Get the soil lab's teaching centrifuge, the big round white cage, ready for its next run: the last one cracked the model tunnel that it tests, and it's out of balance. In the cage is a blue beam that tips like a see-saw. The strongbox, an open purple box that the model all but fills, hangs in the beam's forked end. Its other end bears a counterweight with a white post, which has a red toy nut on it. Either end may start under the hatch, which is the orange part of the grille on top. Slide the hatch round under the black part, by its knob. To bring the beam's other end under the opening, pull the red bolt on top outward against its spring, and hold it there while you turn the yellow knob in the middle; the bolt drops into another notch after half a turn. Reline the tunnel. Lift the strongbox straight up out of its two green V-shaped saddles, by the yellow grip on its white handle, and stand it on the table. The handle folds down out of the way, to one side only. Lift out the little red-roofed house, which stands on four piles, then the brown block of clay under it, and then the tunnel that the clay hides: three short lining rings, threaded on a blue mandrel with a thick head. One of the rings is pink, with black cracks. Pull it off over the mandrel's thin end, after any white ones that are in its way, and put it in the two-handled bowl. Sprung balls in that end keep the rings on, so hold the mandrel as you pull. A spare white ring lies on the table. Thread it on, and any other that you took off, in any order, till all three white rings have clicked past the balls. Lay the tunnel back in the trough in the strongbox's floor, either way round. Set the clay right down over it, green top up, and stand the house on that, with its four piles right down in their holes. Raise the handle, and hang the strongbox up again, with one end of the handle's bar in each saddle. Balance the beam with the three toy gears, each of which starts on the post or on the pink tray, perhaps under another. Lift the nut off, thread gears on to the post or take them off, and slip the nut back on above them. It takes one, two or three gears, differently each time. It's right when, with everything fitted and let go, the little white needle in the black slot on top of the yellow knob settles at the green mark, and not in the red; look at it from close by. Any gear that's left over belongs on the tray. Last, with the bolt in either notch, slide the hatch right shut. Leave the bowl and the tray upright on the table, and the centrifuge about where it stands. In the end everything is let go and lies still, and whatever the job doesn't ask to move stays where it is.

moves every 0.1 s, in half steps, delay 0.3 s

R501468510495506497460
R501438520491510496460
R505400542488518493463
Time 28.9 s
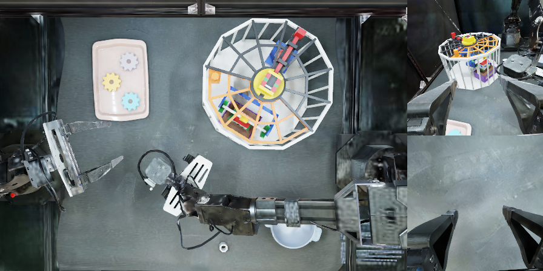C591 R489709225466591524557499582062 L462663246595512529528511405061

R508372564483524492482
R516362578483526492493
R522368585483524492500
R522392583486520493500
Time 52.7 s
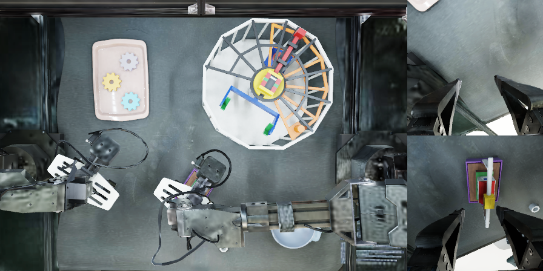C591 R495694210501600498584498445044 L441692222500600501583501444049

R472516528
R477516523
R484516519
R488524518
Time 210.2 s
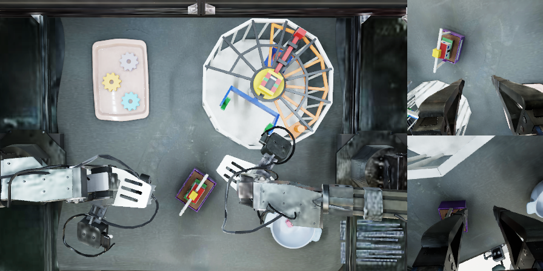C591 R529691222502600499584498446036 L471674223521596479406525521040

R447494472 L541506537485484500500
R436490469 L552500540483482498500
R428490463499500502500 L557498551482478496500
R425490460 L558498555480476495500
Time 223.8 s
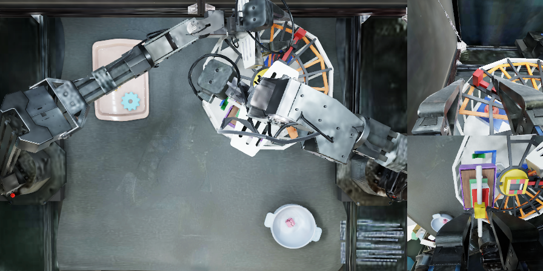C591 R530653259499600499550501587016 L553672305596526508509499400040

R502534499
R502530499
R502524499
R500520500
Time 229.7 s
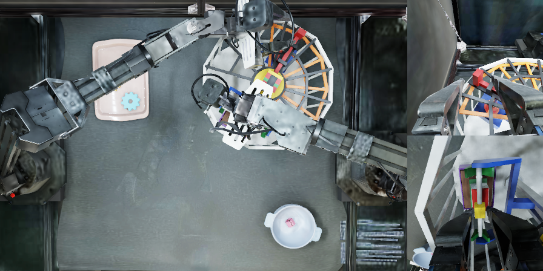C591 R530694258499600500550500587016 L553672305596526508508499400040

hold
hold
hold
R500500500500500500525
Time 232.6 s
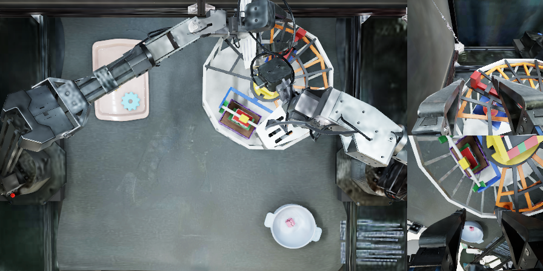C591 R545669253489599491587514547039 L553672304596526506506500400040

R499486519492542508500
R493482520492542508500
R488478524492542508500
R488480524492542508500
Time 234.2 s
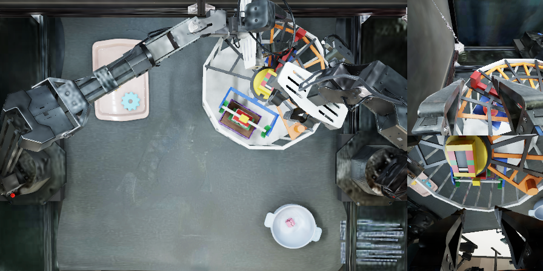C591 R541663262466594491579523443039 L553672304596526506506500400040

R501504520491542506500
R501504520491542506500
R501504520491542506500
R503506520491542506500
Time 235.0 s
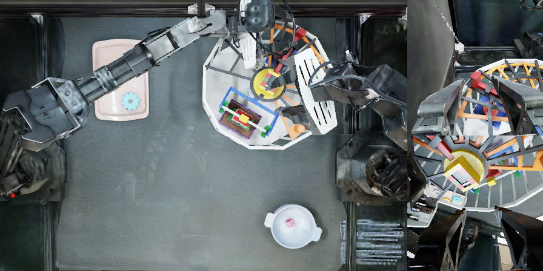C591 R539664267457590499537517409039 L553672304596526506506500400040

R503506520493540504500
R501506518493540504500
R500506515491538504500
R500508515491538504500
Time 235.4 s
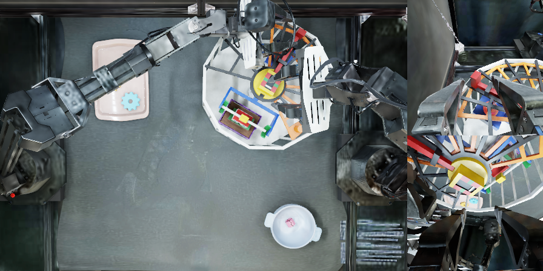C591 R539665271455589506510511401039 L553672304596526506506500400040

R500510515491540504500
R500512515493534504500
R499514511492530502500
R499516511494526500500
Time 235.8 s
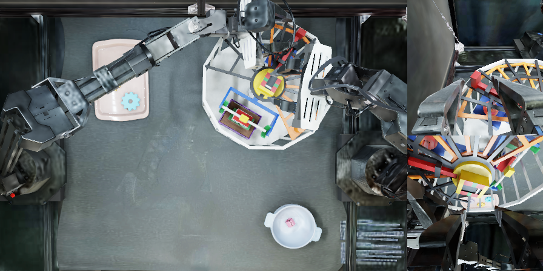C591 R539665274455589511486505401039 L553672304596526506506500400040

R499518511492530500500
R497518513490534501500
R498516509494522500500
R499512504499508498500
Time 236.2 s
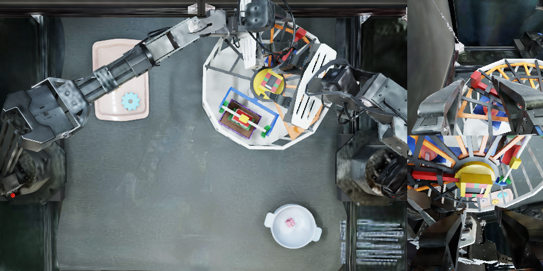C591 R539666277456588517462499407039 L553672304596526506506500400040

R500510500
R500510500
R500510500
R500510500
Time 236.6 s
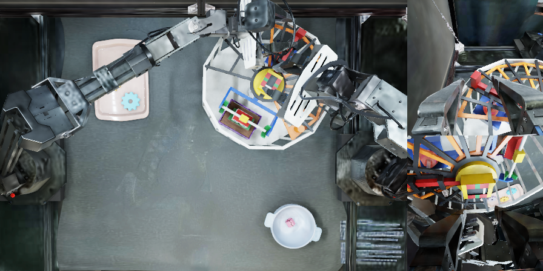C591 R538667278457588520451496413039 L553672304596526506506500400040

R502510499
R502508499
hold
hold
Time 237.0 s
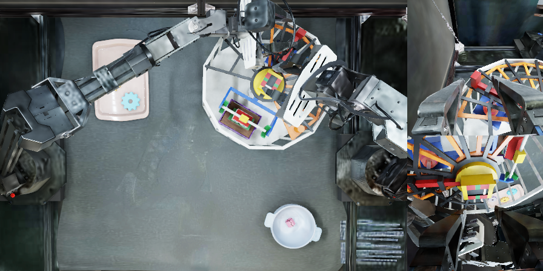C591 R538667278458588520451496413039 L553672304596526506506500400040

hold
hold
R500500500498500499522 L514510507501500498500
R500500500500500500522 L528518511503500495500
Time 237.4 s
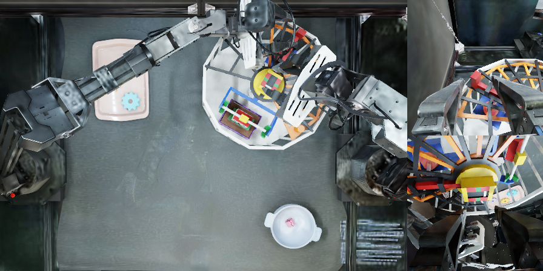C591 R539668278458589520451496413039 L553672304596526506506500400040

R498498501500500500512 L532520510
R498496501 L532518504
R510516497506500500500 L520508499
R519534495512502499500 L513500495
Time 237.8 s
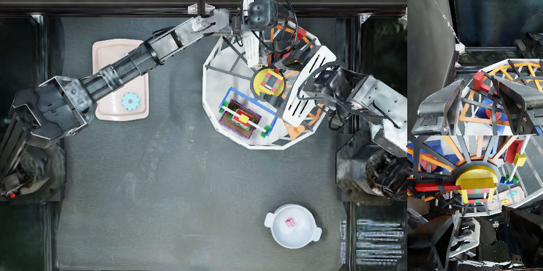C591 R539669278459589520451496413060 L556674306597525506506500400040

R517528495510502499500 L506498492
R508522498 L506498490
R501526502500500500500 L506500490
R499518502 L509500502
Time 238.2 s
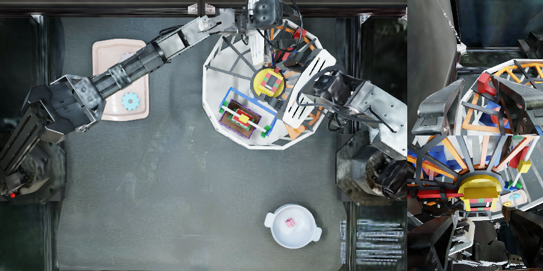C591 R540673278460589523450500413061 L559676307597524507507500400040

R500512500 L515500509
R504508501 L510498508
R504506501 L507496513
R502506501 L506498515
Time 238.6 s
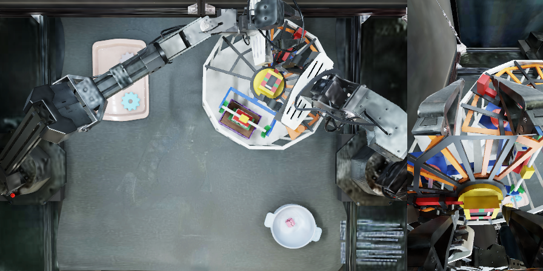C591 R540676278459588524450501413061 L560676307597524507507500400040

R502504501 L506496517
R502504501 L504494522
L503494526
L503492526
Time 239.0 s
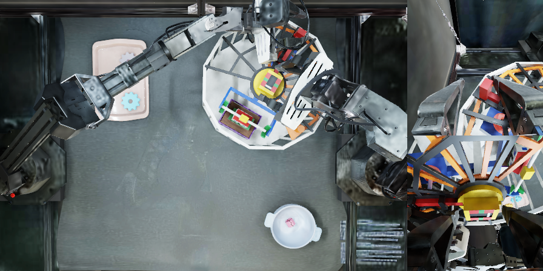C591 R540676278459588524450501413061 L562677308597524506506500400040

L498494525
L492492525
L490494523
L490494523
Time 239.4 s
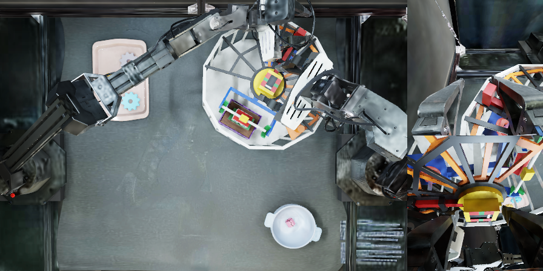C591 R540676278460588524450501413061 L564677309597524505505500400040

L490492523
L490492523
L489492520
L490494519
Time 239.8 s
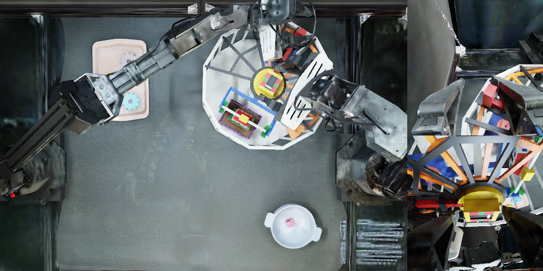C591 R540677278460588524450501413061 L564677309597524504504500400040

L489494521
L490494517
L490494517
L490494519
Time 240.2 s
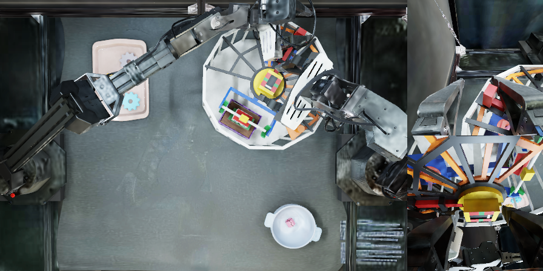C591 R540677278460588524450501413061 L565677309597524504505500400040

L491494515
L491494515
L493494514
L495492512
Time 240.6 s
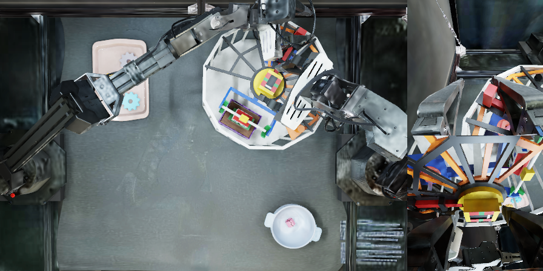C591 R540677278460588524450501413061 L564677309597524505505499400040

L496494507
L497492505
L500494500
L501496498
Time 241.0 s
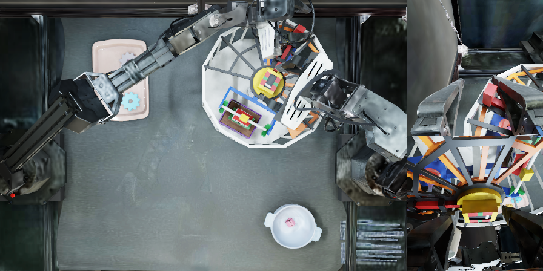C591 R540677278460588524450501413061 L564677311597524506506500400041

L501494496
L503496495
L501494496
L501494496
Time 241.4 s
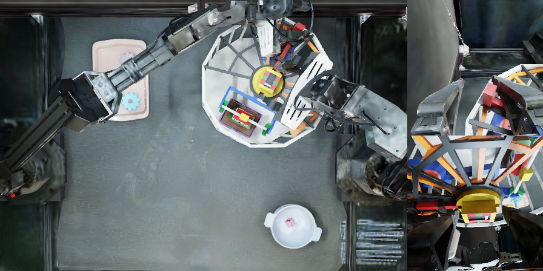C591 R540677278460588524450501413061 L563677312597524506506500400041

L501496496
L503494495
L503496495
R499498502496498501500 L504496501499498498500
R496498507492494500500 L505498505499496496500
R498498509494496500500 L506496509500494494500
R498494507 L509500510498494494500
R495494503 L508504506
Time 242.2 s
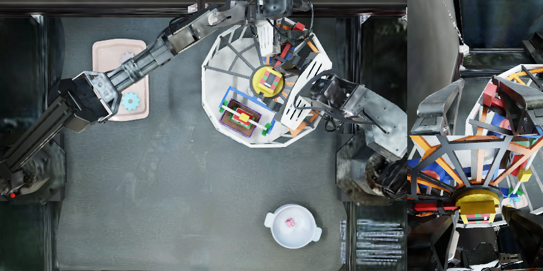C591 R540677278459589522452499412061 L563677312597524507507500400041

R496494501 L506514500
R497494503 L506526500
R497494503 L512532484
R496492501 L525536460497508503500
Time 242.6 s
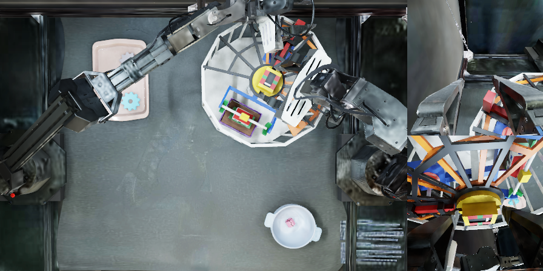C591 R540677278460590519453498412061 L563672315597520510511501401041

R499496502 L532540448497510503500
L529534451497510503500
L521524463499506504500
L514526476499504504500
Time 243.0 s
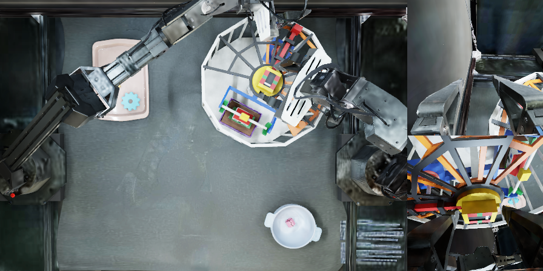C591 R540677278459589519453498412061 L561672320597519514514500401041

L511524479499504504500
L511524479
L511522479
L509500479502504501500
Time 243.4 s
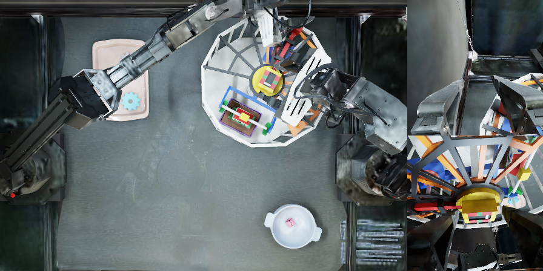C591 R540677278459589519453498412061 L562673318597519512513500401041

L509478479503504497500
L509464479505504495500
L509450477506504492500
L501450481504506493500
L487452491503504495500
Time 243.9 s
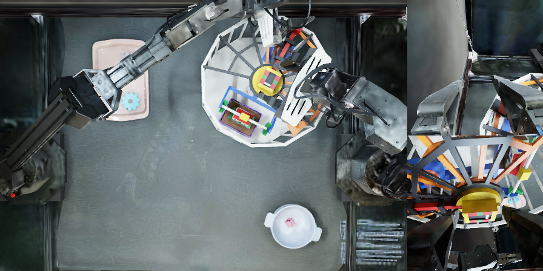C591 R540677278459589519453498412061 L563672317597519512512501401041

L472454503501504498500
L461450508499504498500
L457454511498506501500
L456460515498506501500
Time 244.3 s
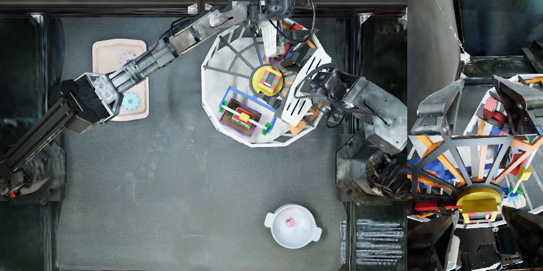C591 R540677278459589519453498412061 L565672311598519507506502400041

L455460516500506500500
L456460514500506500500
L457460509501506502500
L459462509501506502500
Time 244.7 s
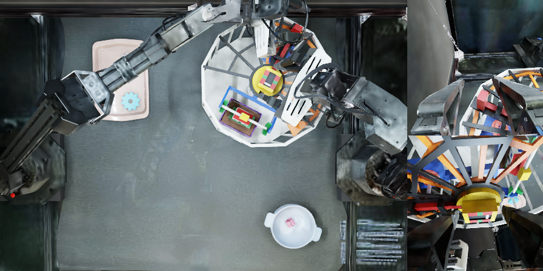C591 R540677278459589519453498412061 L560671309598522500500501400041

L461468510501504502500
L464474513500502500500
L469474516
L476476519
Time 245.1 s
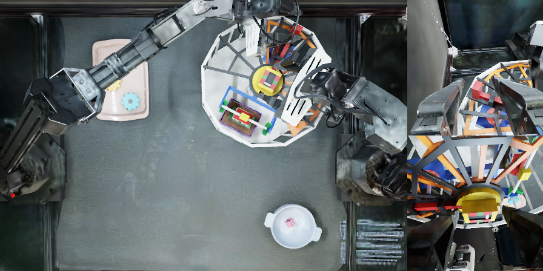C591 R540677278459589519453498412061 L556671307597525494494499400041

L483478521
L485480522
L486484524
L486486524
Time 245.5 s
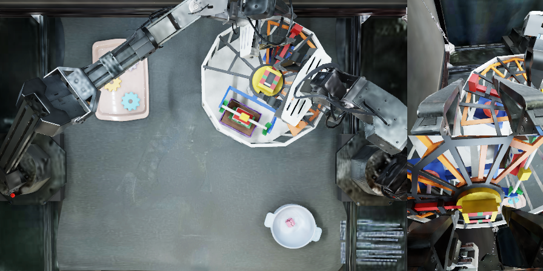C591 R540677279459589519453498412061 L554673306596527491491499400041

L486482524
L486482524
L486482524
L486482524
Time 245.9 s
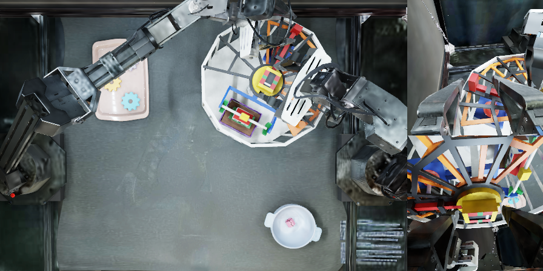C591 R540677279459589519453498412061 L554673306596526491491499400041

L487482520
L491482513
L495484503
L501488496
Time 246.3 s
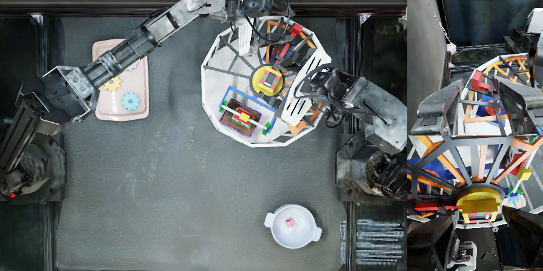C591 R540677279459589519453498412061 L553673308596526492492499400041

L501494498
hold
hold
hold
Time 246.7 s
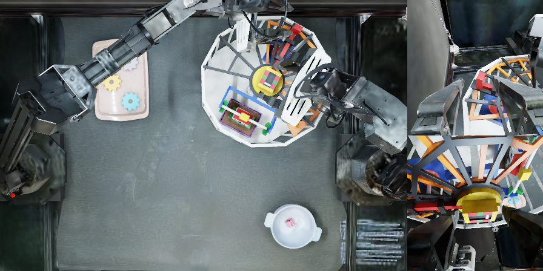C591 R540677279459589519453498412061 L552671309597525494494499400041

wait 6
L506506498500502500500
L511512495
L517526494
L520542491
L518544491
L517542494
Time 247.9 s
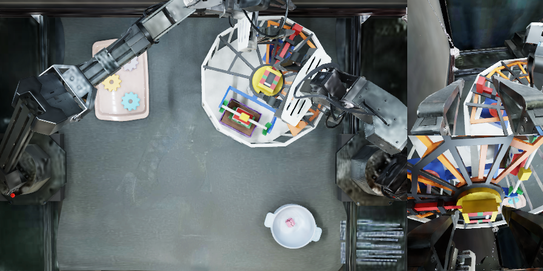C591 R540677279459589519453498412061 L552669309597524493493501400041

L518542497
L516542500
L516540500
L518538497
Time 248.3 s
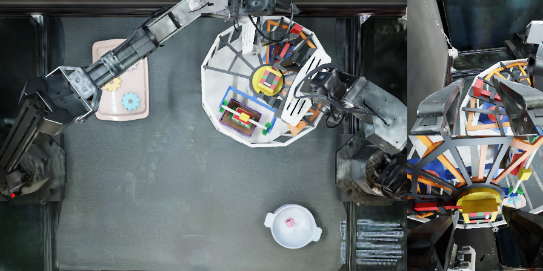C591 R540677279459589519453498412061 L555670307597523493492501400041

L514536498
L510534497
L506532498
L504532499
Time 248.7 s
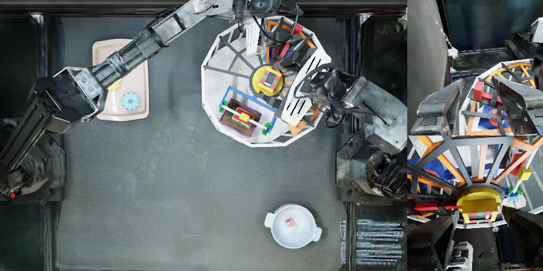C591 R540677279459589519453498412061 L557672307597523493493501400041

L502532501
L502530501
L502524501
L502514499
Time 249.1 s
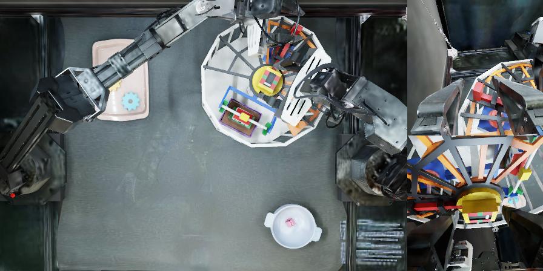C591 R540677279459589519453498412061 L558672307597524493493501400041

L502506499
hold
hold
hold
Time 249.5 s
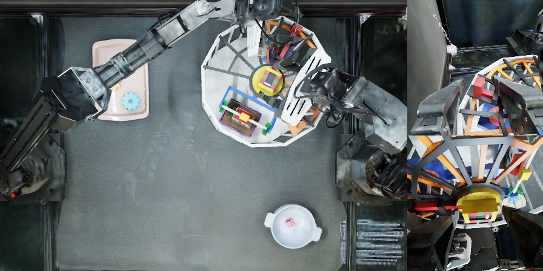C591 R540677279459589519453498412061 L558676307597525493493500400041

hold
L500500500502502499471
L500502500501502502471
L498502501500500500483
L499500502
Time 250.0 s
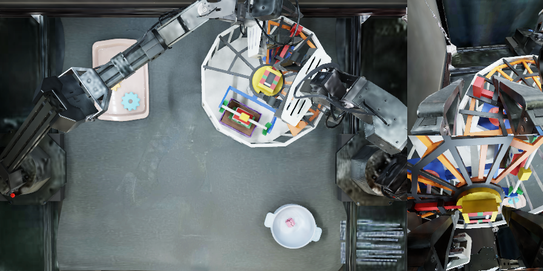C591 R540677279459589519453498412061 L558676307597525493493500400035

hold
hold
L498500501501500502506
hold
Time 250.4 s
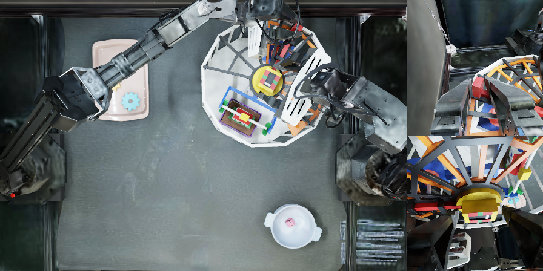C591 R540677279459589519453498412061 L558676307597525492492500400015

hold
hold
L499500502
L502498501502498499500
L503498505502496499500
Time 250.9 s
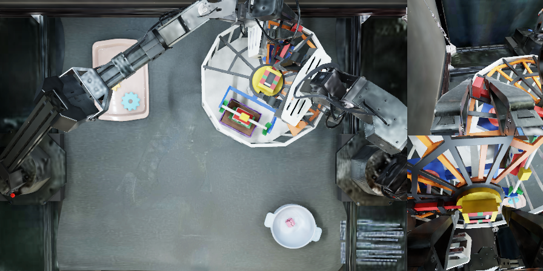C591 R540677279459589519453498412061 L558676307597525492492500400015

L504500509502494499500
L505498511502492499500
L505498511502492499500
L503498512502492499500
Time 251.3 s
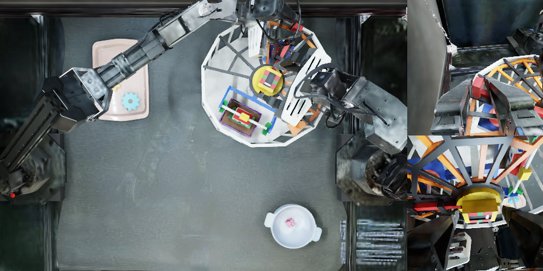C591 R540677279459589519453498412061 L558676307597525493493500400015

L503500510502494499500
L504500507
L504500507500494500500
L503500505
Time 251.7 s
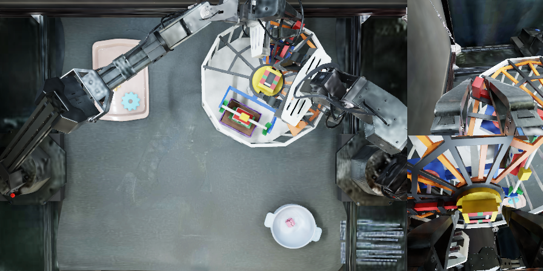C591 R540677279459589519453498412061 L559676309597525498497502400015

L502500506
L501500504
hold
hold
